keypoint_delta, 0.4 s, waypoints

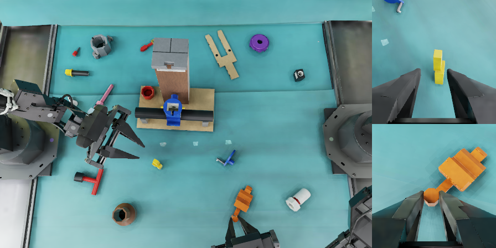R 110 753 -50, -15 65 75, 96 -7 25, 13. L -133 681 119, 80 47 -36, -41 0 -91, 25. Camera 784, -2 96 26, 100 2 0

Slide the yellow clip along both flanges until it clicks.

R499501499514499504488500497 L513516506479504478493504482
